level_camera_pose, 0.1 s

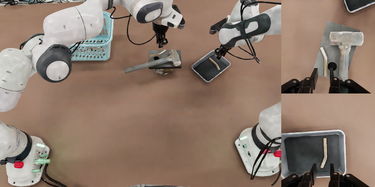R 424 976 714, 1 100 0, 82 0 58, 29. L 89 884 724, 4 100 2, 29 1 -96, 28. Camera 1071, -1 89 45, 100 1 0
R606744428501600500582500558029 L522721431504600502529501404028

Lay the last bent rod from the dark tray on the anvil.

R605752431500600501582499558028 L524729432507600504531501405028
